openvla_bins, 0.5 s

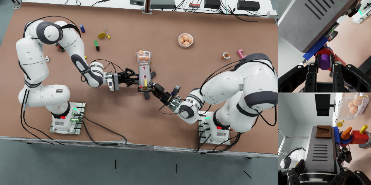R 66 -50 1155, -75 -62 23, -2 36 93, 79. L -4 -110 1263, 100 -6 -1, 6 91 42, 26. Camera 1276, 1 -36 -93

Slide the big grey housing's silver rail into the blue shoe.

129 119 132 129 130 133 111 128 128 128 128 128 127 1
